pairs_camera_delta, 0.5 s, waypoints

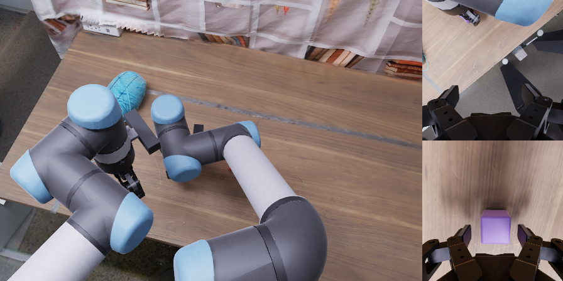R -101 68 1204, 0 48 87, -9 87 -48, 64. L -185 85 899, -1 48 88, 58 71 -39, 85. Camera 1132, 0 -49 -87

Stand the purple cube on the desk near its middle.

R: position x=+1 y=+12 z=+18 rotation rx=-0.5 ry=+0.6 rz=+0.2 grip=-1 | L: position x=+0 y=+0 z=+0
